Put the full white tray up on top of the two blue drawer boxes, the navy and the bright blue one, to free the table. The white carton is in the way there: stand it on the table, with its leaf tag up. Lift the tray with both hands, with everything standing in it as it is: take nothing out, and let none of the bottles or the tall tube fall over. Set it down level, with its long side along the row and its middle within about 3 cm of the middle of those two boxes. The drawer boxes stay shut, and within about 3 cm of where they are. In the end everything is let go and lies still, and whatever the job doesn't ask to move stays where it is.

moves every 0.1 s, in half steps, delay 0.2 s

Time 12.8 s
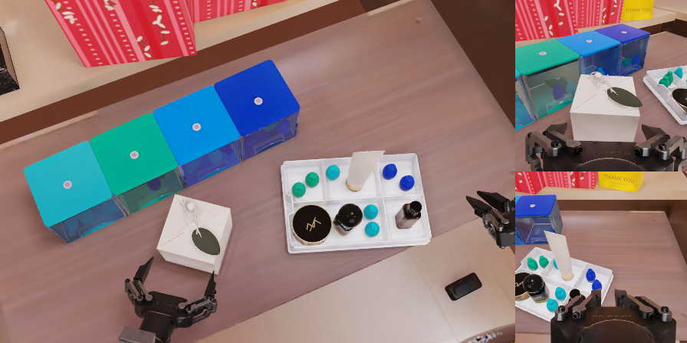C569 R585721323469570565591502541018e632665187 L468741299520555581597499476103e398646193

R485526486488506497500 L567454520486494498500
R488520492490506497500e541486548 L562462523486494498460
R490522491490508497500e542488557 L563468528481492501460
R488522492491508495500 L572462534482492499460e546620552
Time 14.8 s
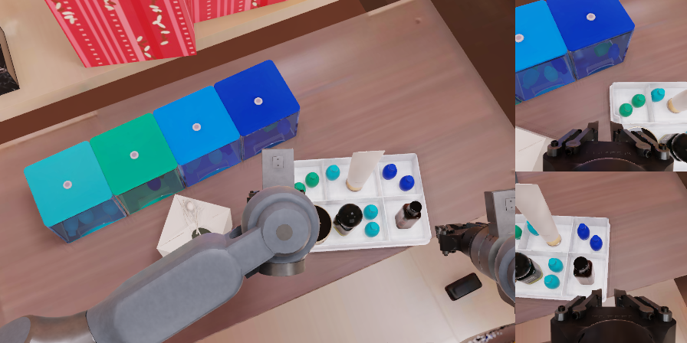C569 R578743315494591542599501511017e653667228 L507740328502591542600497501017e429682252

R496510499 L507520537493496502500e515470550
R498508499498502499500e510486538 L504514530495496503500e505460551
R501506498e518476548 L499506527
R504504501499502498500 L504508518498498501500
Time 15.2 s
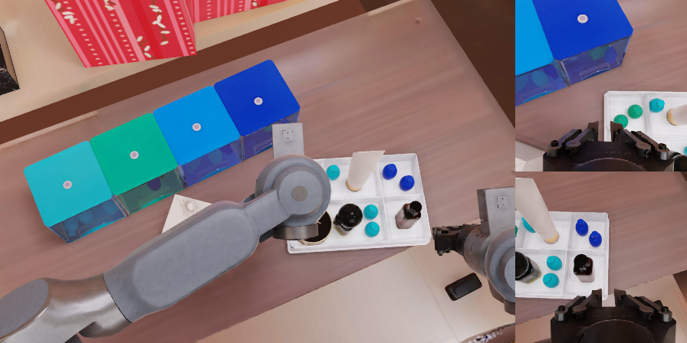C569 R577745315496592539600501509017e655667235 L510744335501593537600497504017e433678262

R501506498 L505508514496498499500e500466531
R499504502e510482538 L504506516e496454538
R500504500498502499500e513476545 L497500520499500502500
L501504511498500501500
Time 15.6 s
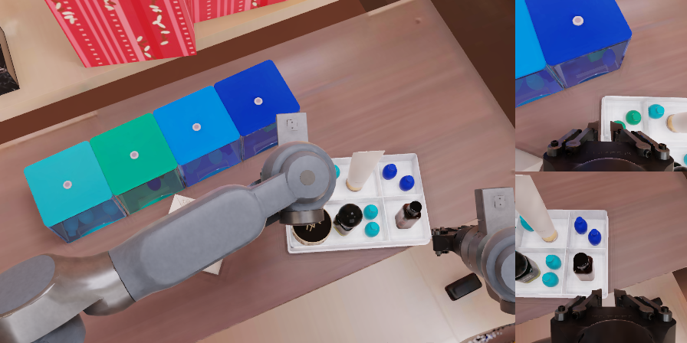C569 R577746314497592539600500507017e657664240 L511746338500594535600498505017e434673268

R500504500 L503504511498498501500e505468528
R502504501 L503504511e504460532
Re505488526 L498498514
Re505488526 L497500503
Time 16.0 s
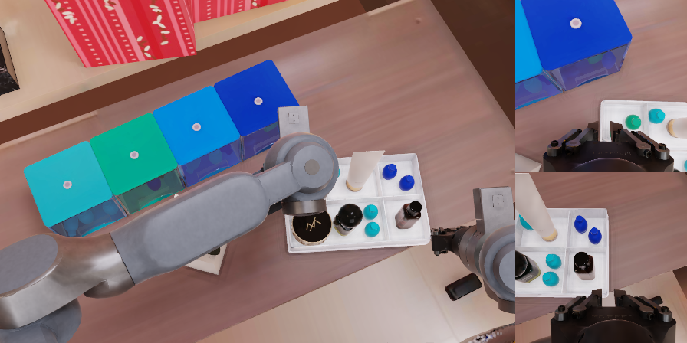C569 R577746314497593538600500507017e658661245 L512747340500594533600498506017e434667273

Le498490506
Le498490506
L499498504
hold
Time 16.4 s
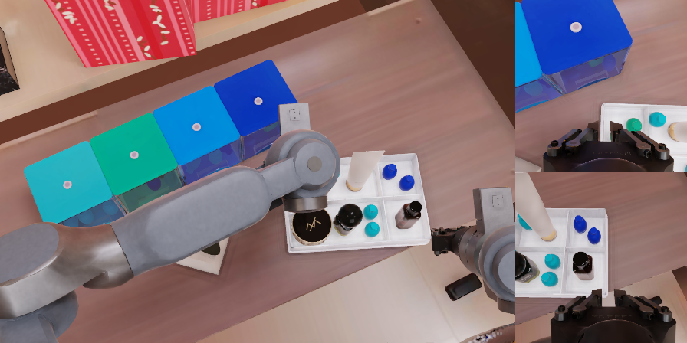C569 R577746314498592538600500507017e659659247 L511747341499594533600499506017e434664275

hold
R498510506498500499500 L499510504
R497520512 L498520506498502499500
R498530516500502500500 L497530510
R498532514 L497532510e506492510
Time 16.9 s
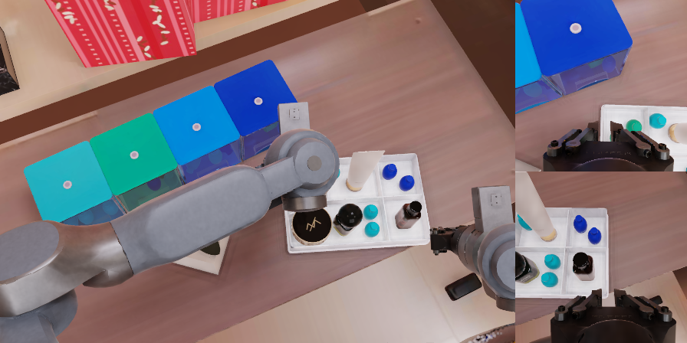C569 R577747315498593537600500507017e658660248 L511748342499594533600498506017e434664275

R500522508e496506515 L499524504e503488511
R500518508e499500520 L496516507
R501516511 L500516508
R502518507 L498518508
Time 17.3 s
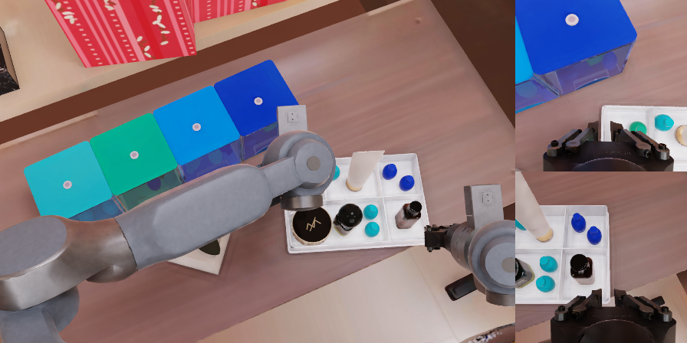C569 R577753317498593537600500506017e657664249 L511753343500595533600499505017e435663276

R500514506 L499516504
R499512504 L499512504
R499510504 L499512502
R499512504e498502514 L499512502
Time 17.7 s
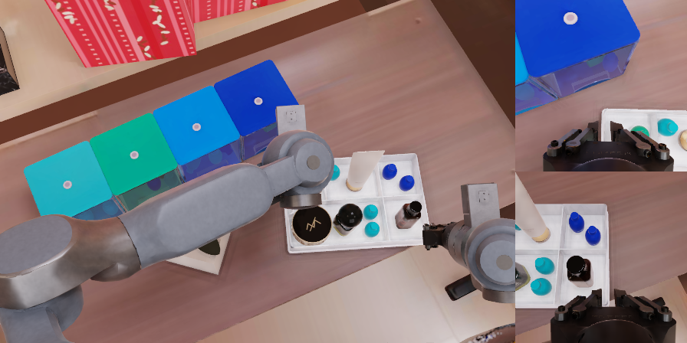C569 R577756319498593538600500506017e656664250 L511756345500594533600499506017e436664277

R499512504e498500516 L499514502e503496505
R501508504 L499510502e503494505
R499504502501500498483 L498502501500500500484
R499500502500500500483 L499498502500500500484
